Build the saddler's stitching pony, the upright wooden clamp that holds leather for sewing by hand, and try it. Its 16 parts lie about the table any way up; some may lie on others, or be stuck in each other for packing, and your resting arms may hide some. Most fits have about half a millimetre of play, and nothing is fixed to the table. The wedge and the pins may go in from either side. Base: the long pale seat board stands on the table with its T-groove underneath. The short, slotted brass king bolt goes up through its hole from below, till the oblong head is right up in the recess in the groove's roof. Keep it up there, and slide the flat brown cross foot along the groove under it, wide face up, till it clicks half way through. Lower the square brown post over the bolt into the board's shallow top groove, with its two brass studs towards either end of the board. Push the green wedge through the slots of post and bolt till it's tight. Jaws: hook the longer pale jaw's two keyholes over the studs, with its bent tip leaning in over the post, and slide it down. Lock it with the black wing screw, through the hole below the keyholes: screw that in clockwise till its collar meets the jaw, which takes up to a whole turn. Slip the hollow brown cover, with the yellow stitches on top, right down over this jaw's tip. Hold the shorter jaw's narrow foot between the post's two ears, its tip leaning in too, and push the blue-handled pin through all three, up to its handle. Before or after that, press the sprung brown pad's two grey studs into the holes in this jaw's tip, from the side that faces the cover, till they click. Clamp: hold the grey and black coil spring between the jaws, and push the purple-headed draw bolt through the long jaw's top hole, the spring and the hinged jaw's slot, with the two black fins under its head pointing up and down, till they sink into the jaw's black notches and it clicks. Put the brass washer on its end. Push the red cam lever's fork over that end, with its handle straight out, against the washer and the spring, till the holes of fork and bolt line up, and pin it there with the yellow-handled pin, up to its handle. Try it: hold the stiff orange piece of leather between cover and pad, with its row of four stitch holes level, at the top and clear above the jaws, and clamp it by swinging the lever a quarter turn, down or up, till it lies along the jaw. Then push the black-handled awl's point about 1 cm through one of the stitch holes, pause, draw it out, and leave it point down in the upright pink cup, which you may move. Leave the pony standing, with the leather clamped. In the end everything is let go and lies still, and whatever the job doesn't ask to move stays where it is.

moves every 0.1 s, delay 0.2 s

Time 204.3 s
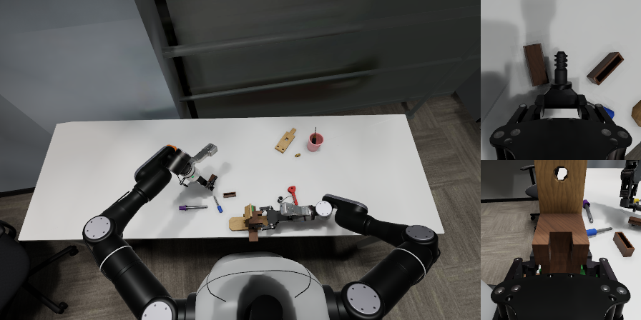C565 R511770307403525494507500400048e625703274 L462775340530595498424525560037e401690278

L512497476497512499490
L513497476497512498490
L516496470495515497490e507479506
L512498477496512498490e509478507
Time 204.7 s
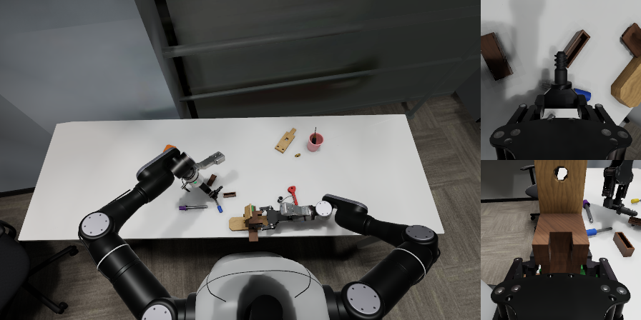C565 R511770307403525494507500400048e625703274 L468774330532594487438532572037e402683280

L510497478497513499490
L513497472496517498490
L516497468494519497490
L515497471494519497490
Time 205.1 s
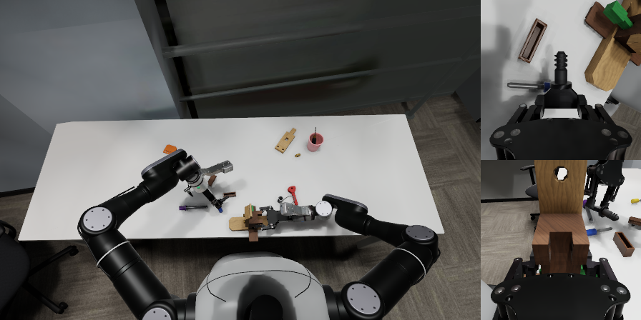C565 R511770307403525494507500400048e625703274 L473773321532592476453537580037e405678282

L508499484497511498490e512490507
L507499486497511498490
L507499484496515498490
L507499488497511499490
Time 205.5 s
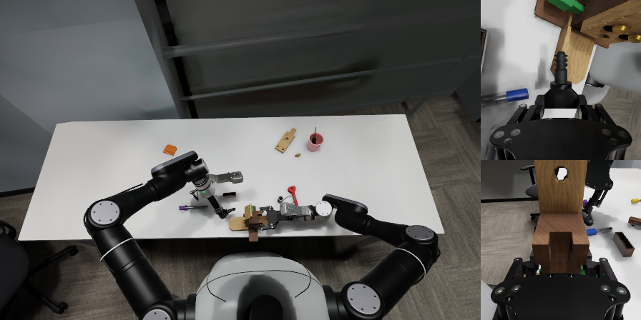C565 R511770307403525494507500400048e625703274 L477772312530588464471544585037e410675285

L505500491497510499490
L504500490496512498490
L505500491496512498490
L503501495498506499490
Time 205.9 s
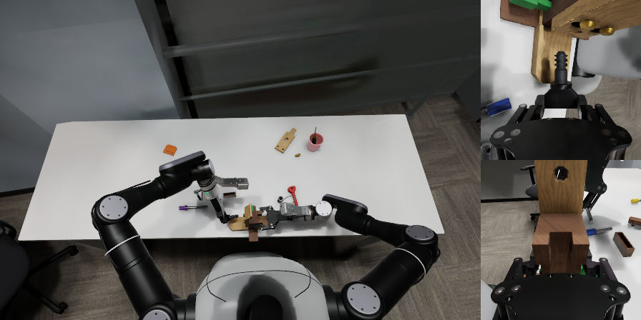C565 R511770307403525494507500400048e625703274 L480771307526585455488549586037e414673288

L504501498e502504502
L506501499
L508500498
L508500498
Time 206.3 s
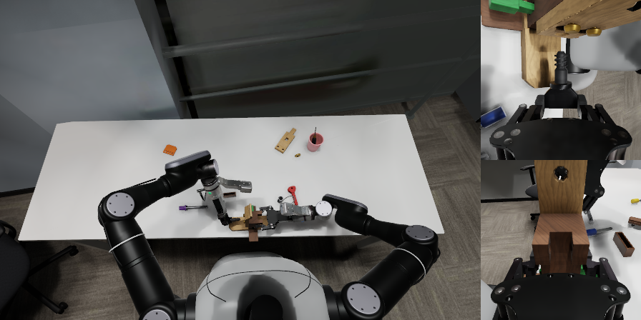C565 R511770307403525494507500400048e625703274 L482771306524585452493551586037e417674290

L508500499
L506500499
L503500500
hold
